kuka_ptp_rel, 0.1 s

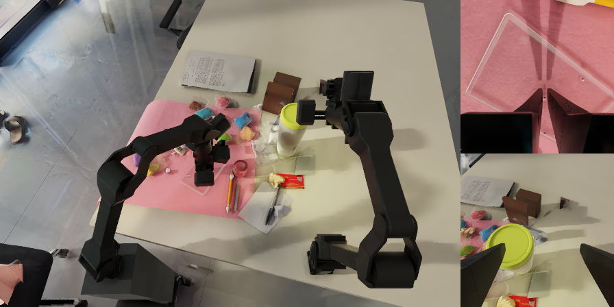R joints -1 71 74 -44 0 0, 357 -317 283, 76 -2 -65, -3 -100 1, 86. L joints -41 126 96 -60 0 46, 314 33 17, 0 0 -100, -100 -4 0, 6. Camera -125 -46 856, 51 -1 -86, -2 -100 0

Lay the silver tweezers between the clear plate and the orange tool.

L: PTP_REL {A1 -0.06, A2 -0.42, A3 0.38, A4 -0.81, A5 0.00, A6 -0.07}
L: GRIP(20.5)
